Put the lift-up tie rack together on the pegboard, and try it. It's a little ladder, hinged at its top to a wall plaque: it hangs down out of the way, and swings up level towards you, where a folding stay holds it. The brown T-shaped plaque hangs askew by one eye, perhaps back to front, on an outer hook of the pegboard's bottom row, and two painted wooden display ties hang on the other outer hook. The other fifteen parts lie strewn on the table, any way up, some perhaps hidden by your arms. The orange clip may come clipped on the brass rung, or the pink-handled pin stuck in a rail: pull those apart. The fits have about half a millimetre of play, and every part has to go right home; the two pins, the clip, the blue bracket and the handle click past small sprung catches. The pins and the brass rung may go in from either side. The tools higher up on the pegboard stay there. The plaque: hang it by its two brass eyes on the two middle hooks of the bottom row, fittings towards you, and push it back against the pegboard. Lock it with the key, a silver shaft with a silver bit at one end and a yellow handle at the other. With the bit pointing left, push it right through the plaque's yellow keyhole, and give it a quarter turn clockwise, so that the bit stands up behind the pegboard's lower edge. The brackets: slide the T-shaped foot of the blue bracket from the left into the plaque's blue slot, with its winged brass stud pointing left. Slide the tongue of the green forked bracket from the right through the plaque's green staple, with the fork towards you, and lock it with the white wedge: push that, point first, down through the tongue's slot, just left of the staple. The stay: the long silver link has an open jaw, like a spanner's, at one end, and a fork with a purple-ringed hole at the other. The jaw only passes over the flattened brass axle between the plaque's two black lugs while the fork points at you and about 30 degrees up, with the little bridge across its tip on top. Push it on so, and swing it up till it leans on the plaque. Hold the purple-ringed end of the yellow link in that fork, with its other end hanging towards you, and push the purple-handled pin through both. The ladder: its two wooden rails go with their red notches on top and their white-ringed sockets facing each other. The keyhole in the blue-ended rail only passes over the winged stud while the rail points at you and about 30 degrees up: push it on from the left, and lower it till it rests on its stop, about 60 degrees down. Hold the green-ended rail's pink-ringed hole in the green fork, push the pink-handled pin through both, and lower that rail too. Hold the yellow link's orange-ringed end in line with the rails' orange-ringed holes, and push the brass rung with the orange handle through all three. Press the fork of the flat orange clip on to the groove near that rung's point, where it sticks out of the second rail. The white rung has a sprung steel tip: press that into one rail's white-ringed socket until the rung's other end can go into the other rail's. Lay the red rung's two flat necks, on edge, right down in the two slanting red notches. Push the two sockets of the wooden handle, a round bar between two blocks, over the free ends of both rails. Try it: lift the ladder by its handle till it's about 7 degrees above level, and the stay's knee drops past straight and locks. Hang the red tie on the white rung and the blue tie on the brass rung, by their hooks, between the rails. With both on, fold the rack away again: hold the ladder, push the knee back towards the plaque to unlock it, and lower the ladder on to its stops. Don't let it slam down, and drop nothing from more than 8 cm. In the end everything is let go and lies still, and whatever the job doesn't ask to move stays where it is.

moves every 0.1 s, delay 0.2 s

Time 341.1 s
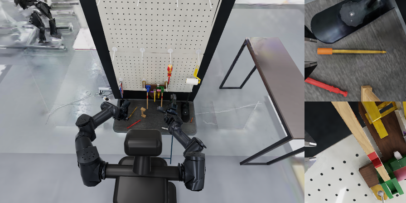C556 R545780452516477596546416472018e563756327 L443829422515595527587500452032e405732348

L495500501
L495500501
L495500501
L495500501
L495500501
L496500501
L497500500
L498500500
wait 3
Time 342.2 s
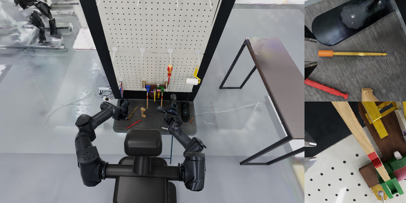C556 R545780452516477596546416472018e563756327 L442829423515595528588500452032e406732348

L501505501
L501510502
L503517502500501500500
L504519502
L503518501
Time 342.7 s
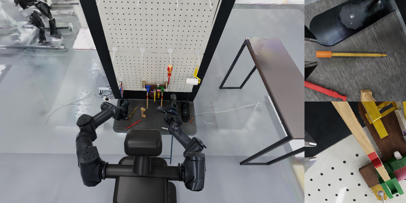C556 R545780452516477596546416472018e563756327 L442832424515595528588501452032e408733348

L502513500
L501510500
L502509501
L502509501
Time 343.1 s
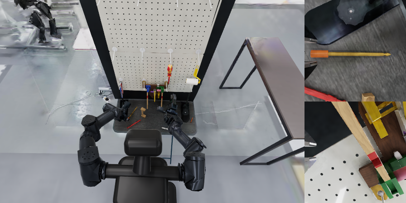C556 R545780452516477596546416472018e563756327 L443837425515595528588501452032e413735349

L502509500
L502508500500501500500
L502507500
L501506500
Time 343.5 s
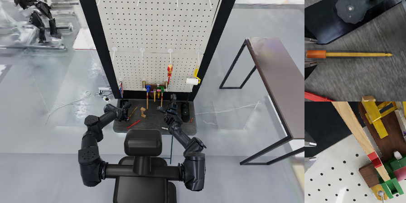C556 R545780452516477596546416472018e563756327 L444840425515595528587501451032e416736349

L501504500
L501502499
L502502499499501500468
L502501499500501500468
